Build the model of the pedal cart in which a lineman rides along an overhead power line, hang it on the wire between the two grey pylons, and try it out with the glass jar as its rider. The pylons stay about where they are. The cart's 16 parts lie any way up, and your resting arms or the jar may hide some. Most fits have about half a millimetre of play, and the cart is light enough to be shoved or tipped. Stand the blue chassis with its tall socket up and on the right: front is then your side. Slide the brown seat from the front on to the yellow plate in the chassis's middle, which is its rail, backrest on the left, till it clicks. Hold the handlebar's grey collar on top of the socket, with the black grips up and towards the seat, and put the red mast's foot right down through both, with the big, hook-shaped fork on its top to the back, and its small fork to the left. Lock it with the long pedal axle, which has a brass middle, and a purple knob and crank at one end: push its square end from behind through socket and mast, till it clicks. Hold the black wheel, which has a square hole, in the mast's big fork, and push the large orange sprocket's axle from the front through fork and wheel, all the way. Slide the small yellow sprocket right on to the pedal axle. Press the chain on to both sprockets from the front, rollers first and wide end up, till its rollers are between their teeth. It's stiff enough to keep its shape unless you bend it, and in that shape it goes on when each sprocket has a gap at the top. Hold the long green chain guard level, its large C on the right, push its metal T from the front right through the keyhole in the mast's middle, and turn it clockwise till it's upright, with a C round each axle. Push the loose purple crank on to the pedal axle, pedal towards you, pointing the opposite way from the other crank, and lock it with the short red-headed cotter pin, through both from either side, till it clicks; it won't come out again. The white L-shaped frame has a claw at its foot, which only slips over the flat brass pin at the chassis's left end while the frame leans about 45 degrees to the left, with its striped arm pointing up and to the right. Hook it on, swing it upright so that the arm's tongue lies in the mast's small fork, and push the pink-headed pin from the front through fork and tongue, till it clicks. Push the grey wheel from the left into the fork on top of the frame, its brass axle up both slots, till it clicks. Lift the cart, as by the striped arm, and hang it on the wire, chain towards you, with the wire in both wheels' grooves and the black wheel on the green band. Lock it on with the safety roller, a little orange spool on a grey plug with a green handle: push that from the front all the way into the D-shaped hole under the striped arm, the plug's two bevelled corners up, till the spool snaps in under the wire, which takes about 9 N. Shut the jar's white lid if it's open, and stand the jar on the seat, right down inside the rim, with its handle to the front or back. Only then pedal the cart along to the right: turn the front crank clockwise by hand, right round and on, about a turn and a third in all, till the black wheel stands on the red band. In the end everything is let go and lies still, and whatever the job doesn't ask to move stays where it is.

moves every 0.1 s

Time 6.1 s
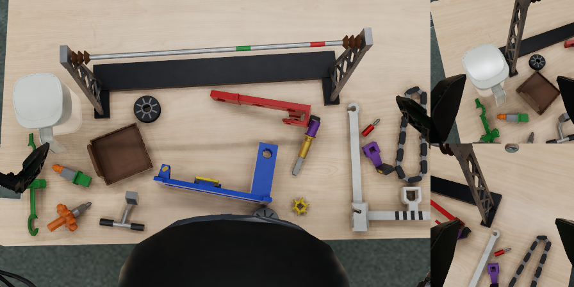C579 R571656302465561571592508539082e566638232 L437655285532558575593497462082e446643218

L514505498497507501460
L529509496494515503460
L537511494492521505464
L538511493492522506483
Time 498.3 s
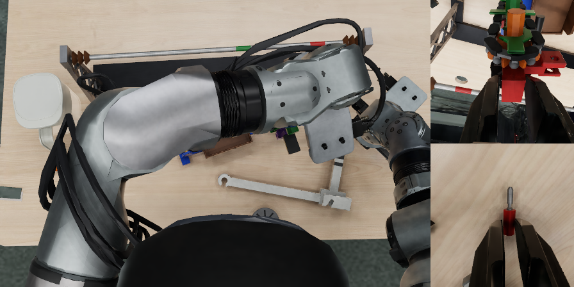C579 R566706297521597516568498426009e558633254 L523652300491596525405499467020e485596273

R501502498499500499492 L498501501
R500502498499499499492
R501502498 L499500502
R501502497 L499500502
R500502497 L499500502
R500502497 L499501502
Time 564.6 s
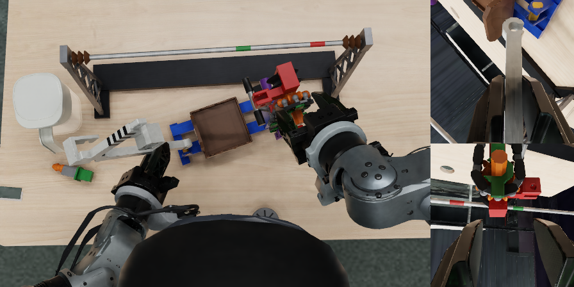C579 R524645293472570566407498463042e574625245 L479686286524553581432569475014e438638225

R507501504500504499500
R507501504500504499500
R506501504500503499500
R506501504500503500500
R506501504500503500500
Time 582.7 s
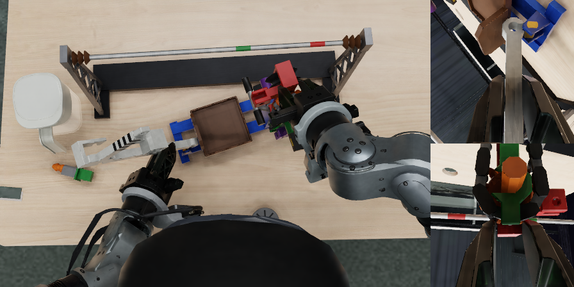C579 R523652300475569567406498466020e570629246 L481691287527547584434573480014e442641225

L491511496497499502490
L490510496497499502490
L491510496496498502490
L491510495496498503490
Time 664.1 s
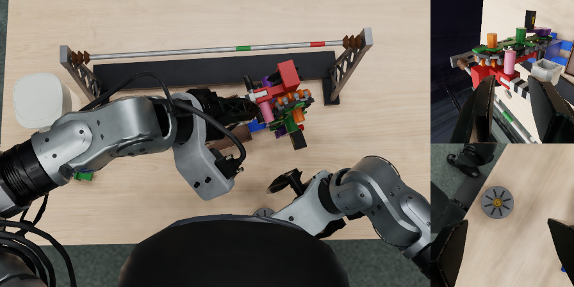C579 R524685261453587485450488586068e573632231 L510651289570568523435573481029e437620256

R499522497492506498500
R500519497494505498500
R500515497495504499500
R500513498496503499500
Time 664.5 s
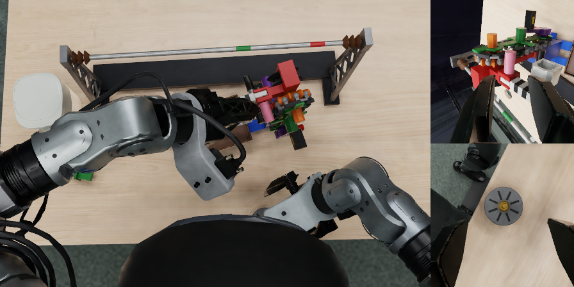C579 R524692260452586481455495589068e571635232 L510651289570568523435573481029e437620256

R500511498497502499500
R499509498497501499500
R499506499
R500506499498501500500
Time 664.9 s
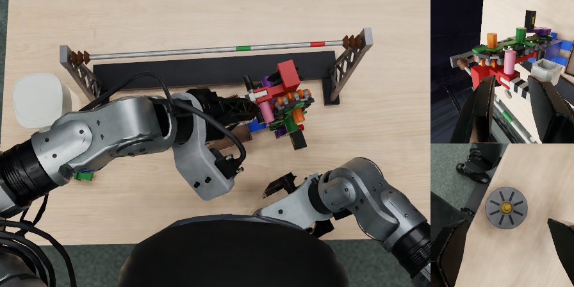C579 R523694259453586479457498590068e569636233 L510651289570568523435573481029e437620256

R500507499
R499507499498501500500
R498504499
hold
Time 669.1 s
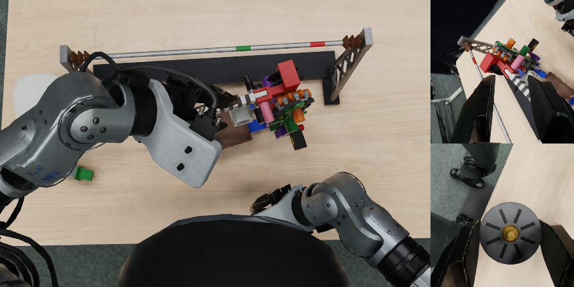C579 R516694257450585486460492591046e567638229 L504634285575565512460559430029e432614252

R483478512517499509490 L490486492481490490500
R480477516518498509490 L490487492482490489500
R479476520517498510490 L491489492482490489500e493503485
R479476522517497510490 L491491492482491488500e493504484
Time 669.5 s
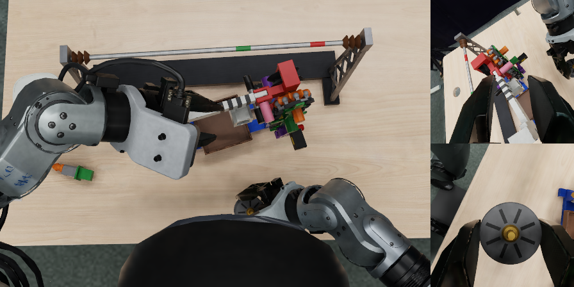C579 R510687262441581501460469586046e568637227 L501631281581558507476544414029e429614247

R480476524517497510490 L491493492483491488500
R482476526517496510490 L490496492483491489500
R487480521515497508490 L492498493483491489500
R492485516512497506490 L493500492483492488500
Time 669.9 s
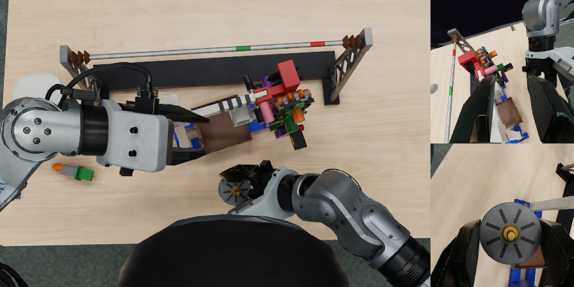C579 R504679270432573513461450577046e567637230 L498632277587548504490525404029e427615241

R496491511508499504490 L493503493483491488500
R498493508506499503490 L492505493483491489500
R500496506503500501490 L493508494483491489509
R501497504 L493510494483491489509e500510482
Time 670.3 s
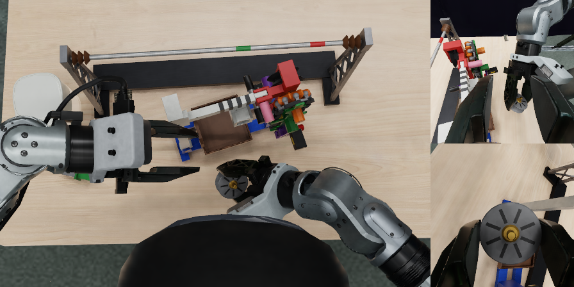C579 R503677272430570516461444573046e568637230 L495635274593538503503502400035e426617234

R501498503 L495513494483491489505
R501499502 L495514494483491490500
R501499502 L495517494482491491500
R501499502 L496519494482490491500
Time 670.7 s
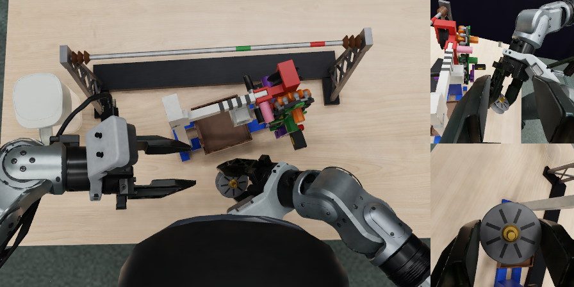C579 R503677272430570516461444573046e568637230 L494641271596528507513480403037e427621228

R501499502 L497522493482490490500
R501499502 L498525492481490490500
R500499502 L499527492481489491500
L499528492481489492500
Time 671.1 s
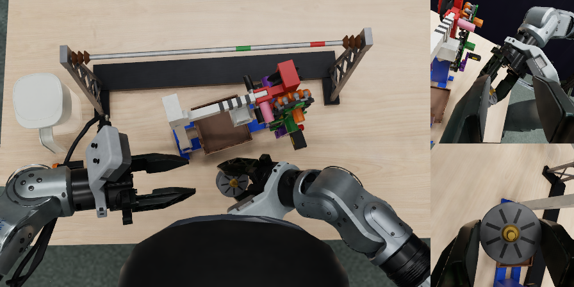C579 R503677272430570517461444573046e568637230 L493650269597519515522458412037e429626222

L500530492481488492500
L501531492481488491500e514518483
L502532492481488491500
L501533491482489492500
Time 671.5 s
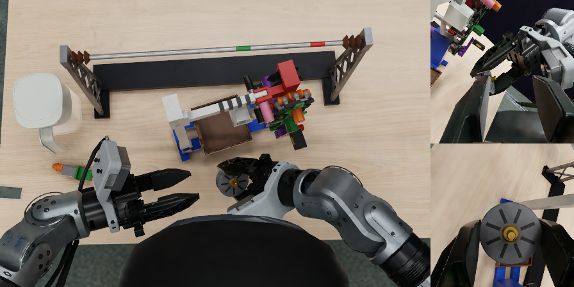C579 R503677272430570517461444573046e568637230 L494658268596513526528439425037e433632217

L501524492487494496500
L501521492489494496500
L502519492490494496500
L503519493490493495500
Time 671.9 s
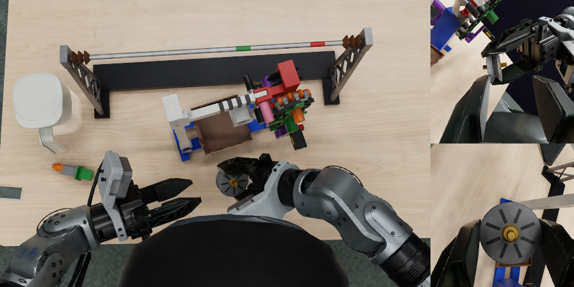C579 R503677272430570517461444573046e568637230 L494667267593511534531428438037e437635215

L503516493491495496500
L502513493492496497500
L502511493493497497500
L502510494494497497500
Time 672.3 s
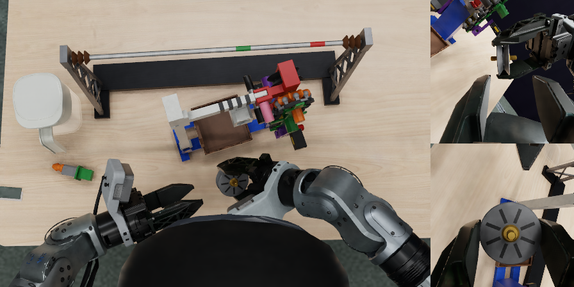C579 R503677272430570517461444573046e568637230 L495671266592511538532423445037e440637214

L503510494494497497500
L502507494496498497500
L502506494496498497500
L502506494495498498500
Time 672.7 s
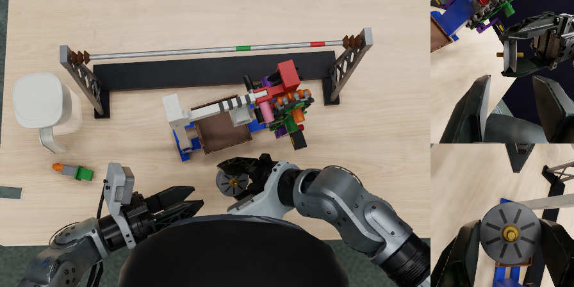C579 R503677272430570517461444573046e568637230 L495673266591511541532420449037e441638213

L503505494496499498500
L503504494497500499500
L502503494497500499500
L502501495
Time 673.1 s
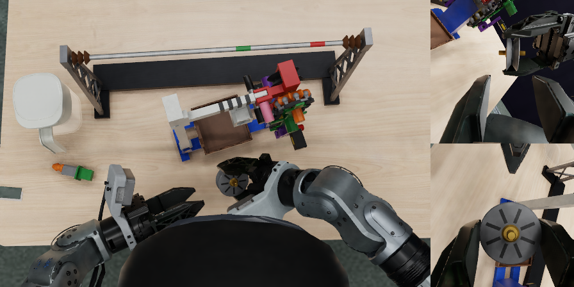C579 R503677272430570517461444573046e568637230 L495674266590511541533419451037e441638213

L502501495
L502501495
L502501495
L502501495
L502501495
L502501495
L502501495
L502500496
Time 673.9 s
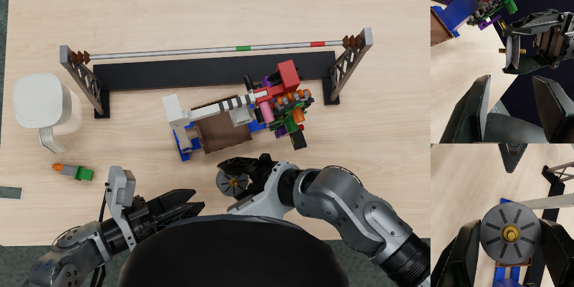C579 R503677272430570517461444573046e568637230 L495674265590511541532419452037e441638213

L501500497
hold
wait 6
L506501503501501499500
L512503506
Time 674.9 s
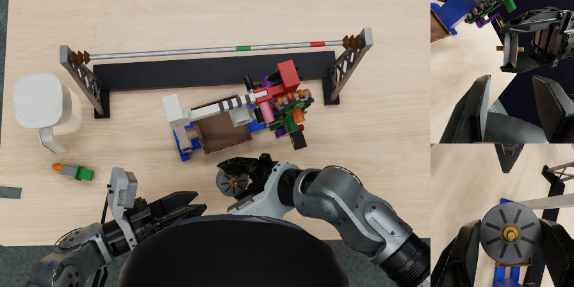C579 R503677272430570517461444573045e568637230 L496674265591510541531418452037e442639213

L510503505
L509504504500501500500
L510503504
L510503504
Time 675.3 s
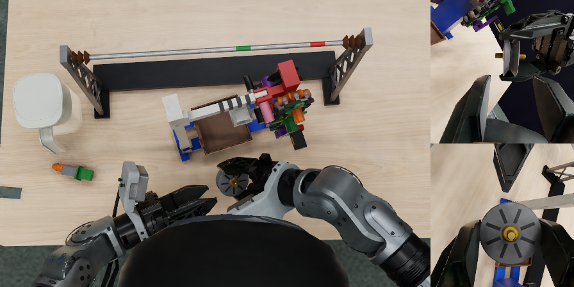C579 R503677272430570517461444573045e568637230 L500674267591509541529418452037e444641215

L508503503
L508503503
L508502504
L507502503
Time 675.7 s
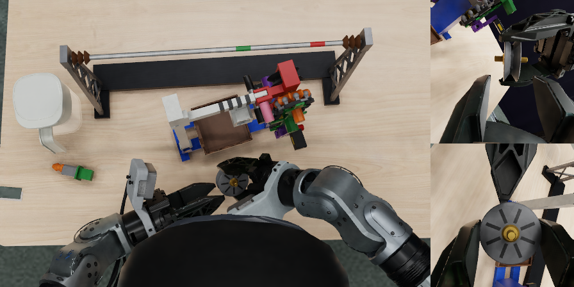C579 R503677272430570517461444573045e568637230 L502675268591509540529418452037e445642215

L506502502
L505502502
L504502502
L502501501
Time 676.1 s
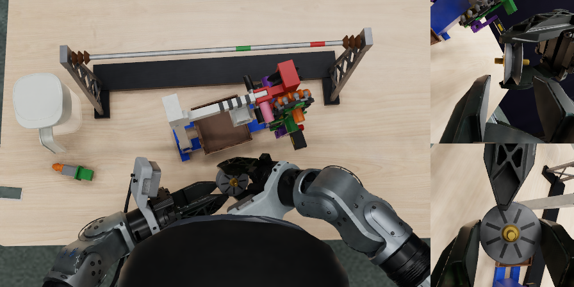C579 R503677272430570517461444573045e568637230 L503675268591509540529417452037e446642216

L502501500501501501462
L501501501501501501462
L501501501501501501477
L501500500501501500486
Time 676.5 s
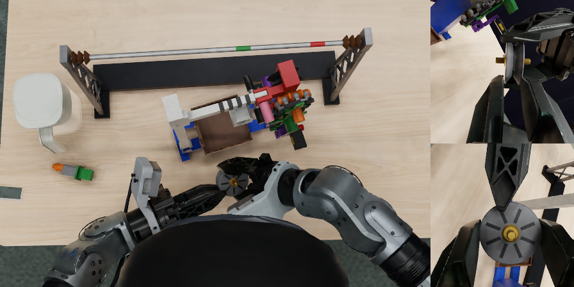C579 R503677272430570517461444573045e568637230 L503675268591509540530418452014e446642216

L501500500501501500486
L501500500501501500486
hold
hold
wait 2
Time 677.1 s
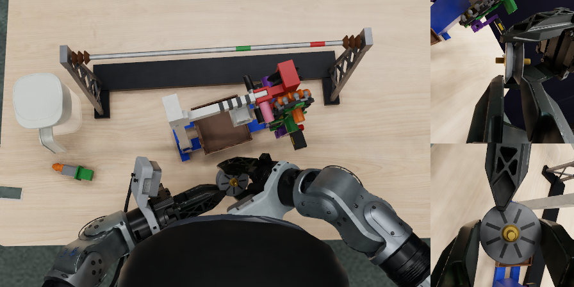C579 R503677272430570517461444573045e567637230 L503675268591509540530418451014e446643216

hold
hold
L500500500
R500500499500500500519
R500500499500500500519
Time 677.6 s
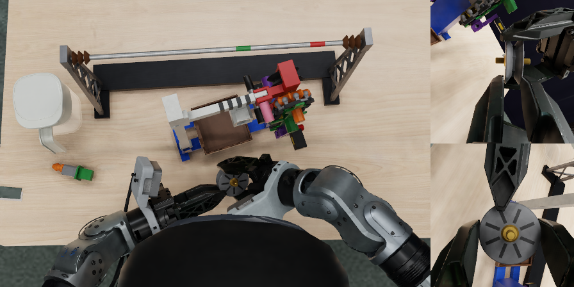C579 R503677272430570517461444573054e567637230 L504676268591509539530418451014e446643216

R500500500500500500516
hold
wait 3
R500499499
R501499499
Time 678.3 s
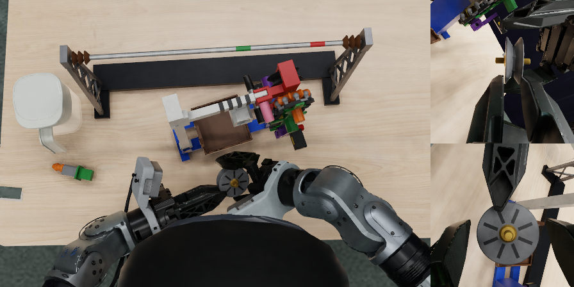C579 R503677272430570517461444573064e567637230 L504676268591509539530418451014e446643216

R504496498
R507494498
R511489496
R513486495
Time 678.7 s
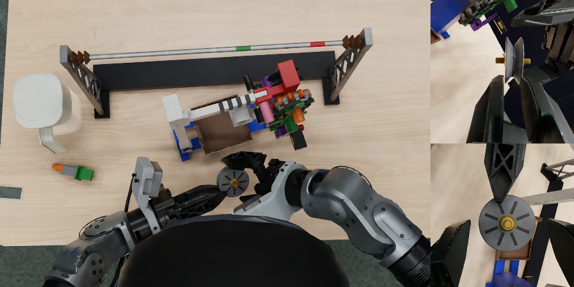C579 R506675272431570517461443573064e569636229 L504676268591509539530418451014e446643216

R512486495
R509487497
R505492498 L485495501507500503490
R502497498 L471491501513501505490
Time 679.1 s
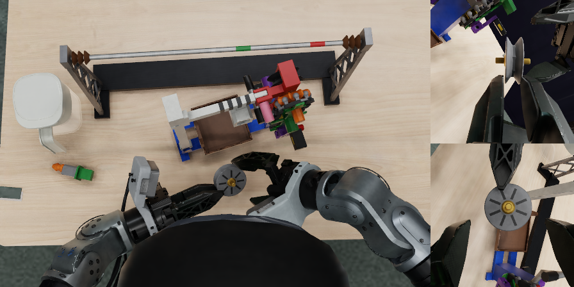C579 R509671271430570518461443573064e572634228 L501675268591509539531421447014e445642216

R501499498 L471490501513500506490
R501500498 L470488501514501506490
R501500498 L467486501515501506490
R501501498 L470488502513501506490
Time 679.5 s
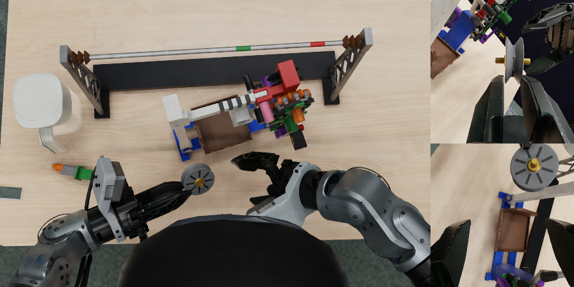C579 R509671271430569518461443573064e572634228 L491671268591509540534431436014e440638214

R503490502498500500470 L470487502514502506490
R505480505498501499470 L466486502515503508490
R505481506498501500483 L472490501512501507490
R506476508496502498500 L476491503511501507490
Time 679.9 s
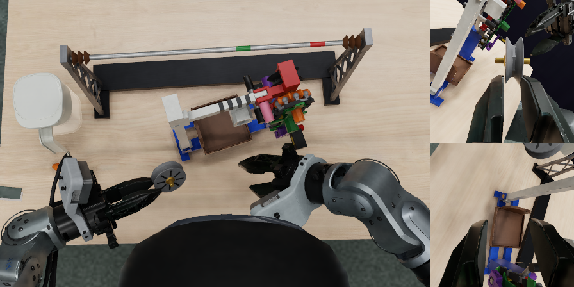C579 R510665273431570516461445574034e573632230 L481667269592509538537446424014e436634214

R508470511494503496500 L477490504511502507490
R509465512493504495500 L475490504512502508490
R510465511491505495500 L477491506512502508490
R511464512489505494500 L478492508512503509490
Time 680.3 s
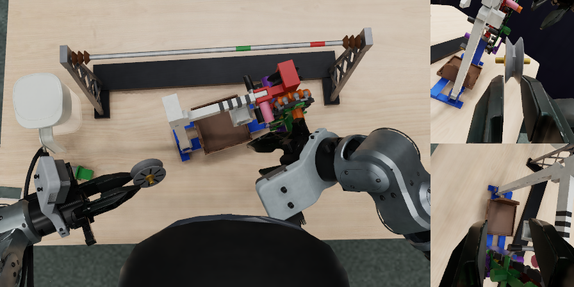C579 R513653278436575513461453579034e574629238 L474663270593511536537460416014e434632215

R511465512489505494500 L479493509511503509490
R512466512486506493500e503471536 L483493513512504510490
R513466512484507492500e502463537 L485493517513504511490
R511476509486507493500 L489495515511503509490
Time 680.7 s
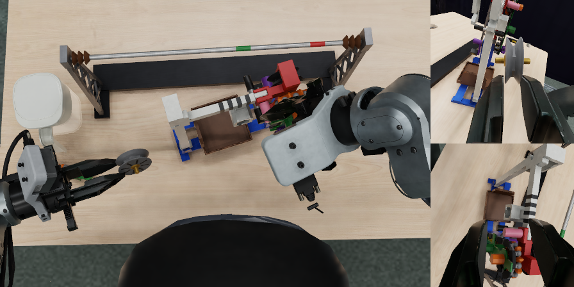C579 R516640282443582506461466585034e574620251 L469661274593516532535477409014e433631219

R508482508483508494500 L494498520511503510490
R509483512482509493500 L499500528513504512490
R507486515480510493500 L503502530512504512490
R505495514478511494500 L505506525508503510490
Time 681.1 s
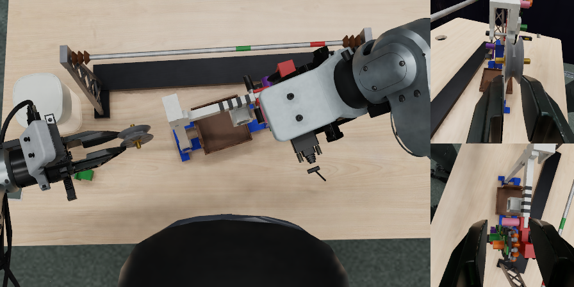C579 R517634286450586494465486593034e571610260 L470660283593522529531495405014e433633226

R498510517483509497500 L504506517504502507490
R495519520490507498500 L502504511502501505490
R492522519496504499500e489498509 L500503507501499503490
R495515519e493493507 L500501506
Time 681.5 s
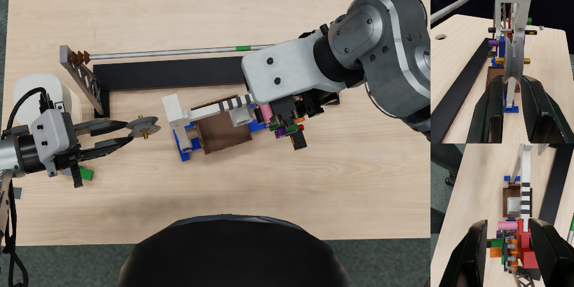C579 R515640291452586485470499595034e567608264 L472662286593526527529499404014e434634230

R496512514 L499500505
R496510511 L498499504
R495507510 L498499504
R497505510 L498499504
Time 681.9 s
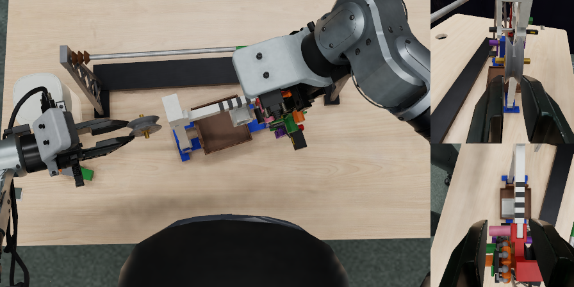C579 R513645293452586484470501596034e565608266 L472662286593526528529499404014e434634230

R498504510e498492503 L498499504
R499502509e500489503 L498499503
R499501506 L498499503
R498502506 L497498504
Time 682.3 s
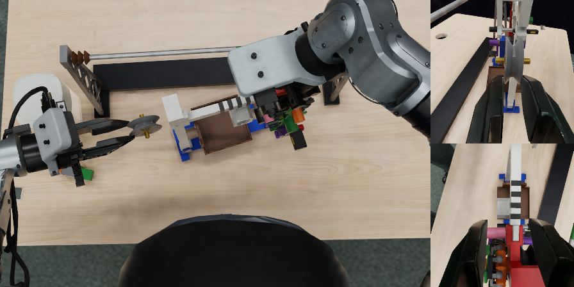C579 R512647295453587485471501596034e564606267 L472662286592526528529499404014e434634230

R498501509 L497498503
R498499508 L498498503
R500497507 L498498503
R501496506 L498498503
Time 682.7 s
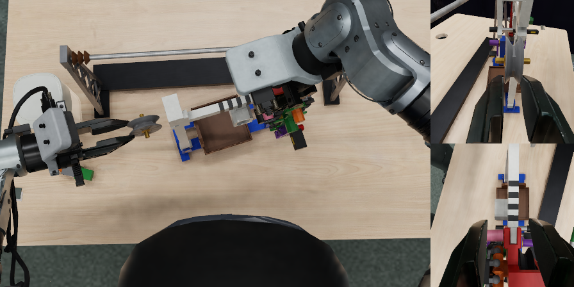C579 R511649295452586484471501596034e563607267 L472662286592526528529499404014e434634230

R500496506 L498498503
R500495506 L498499503
R501496506 L498499503
R501495506 L497498503
R501495506 L497498503
R501495505 L497498503
R501495506 L497498503
R501495506 L497498503
R501495506 L498499503
R501495506 L498499503
R501495506 L498498503
R500496505 L498498503
R500496504 L498498503
R500498502 L498498503
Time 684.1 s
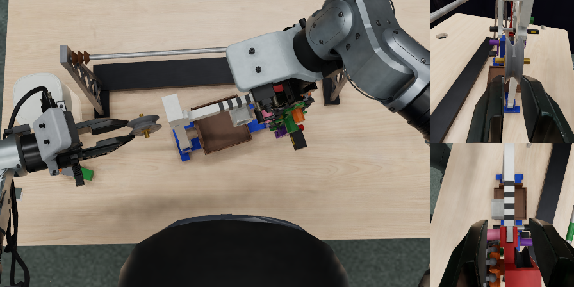C579 R511648296452586485471500596034e563606267 L472662287592526528529499404014e434634230

R501498502 L498498503
R500498502 L498498503
R500499502 L498498503
R501499502 L498499502
R501499501 L498499502
L498499501
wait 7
R496506500 L503499501501501500490
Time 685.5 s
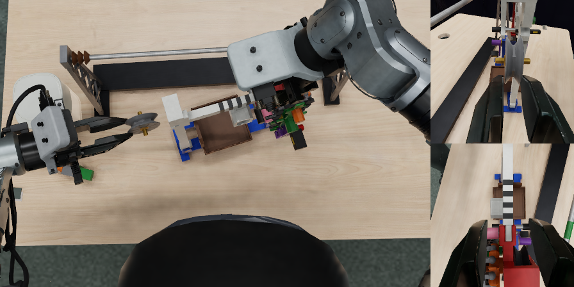C579 R511648296452586486472499596034e563606267 L472662287592526529530500405014e434634231

R493512499 L505498502
R494512498500499500500 L505498501501501501490
R496513498 L506499500
R496512498 L505500499
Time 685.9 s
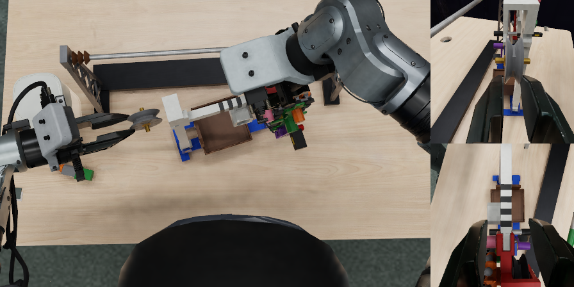C579 R509651296451586487471498596034e562608267 L473661288592526529530501405014e434633231

R495512497 L504502499
R496510497 L503502499
R496510497 L503502498
R496510497e498499501 L504501499
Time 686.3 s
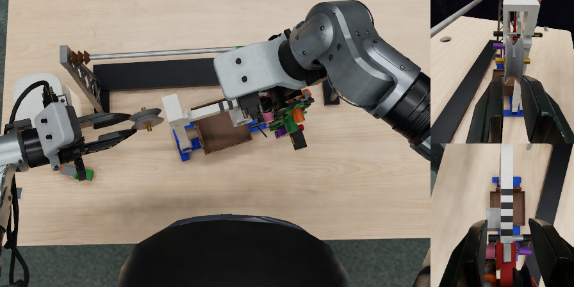C579 R508654296451587487471498596034e561609267 L473661288592526529530501405014e434633231

R497509497e498498501 L503502499
R497507497 L502503498
R497505498 L502502498
R498503498 L502502499
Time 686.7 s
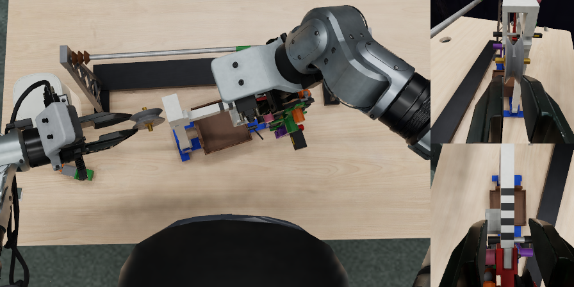C579 R508656296452587487472498596034e561609268 L473661288592526529530501405014e434633231

R498502498 L502502499
R498501498499499501465 L502502498
R498501498499500501465 L502502498
R498501497498500500481 L502502499
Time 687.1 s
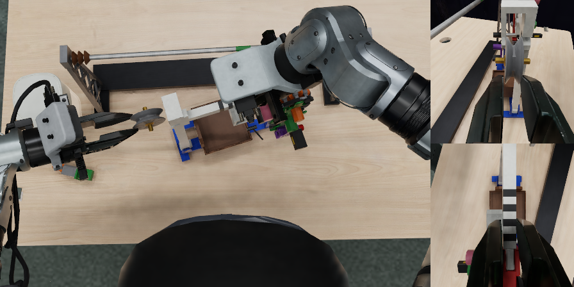C579 R507656296452587487471498596011e561609268 L474660288592526529530501405014e434633231

R498501497498500500490 L501503498
R499501498499500500490 L501503498
R499501498499499500490 L501503498
R498501498 L501503499
R499501498 L502502499
